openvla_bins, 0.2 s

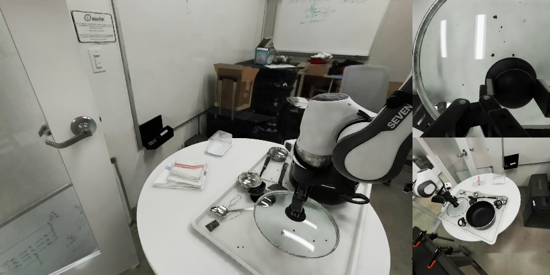R 276 210 601, 1 88 47, -57 39 -72, 45. Camera 593, 1 -88 -48

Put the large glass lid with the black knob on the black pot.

136 102 124 128 128 128 14
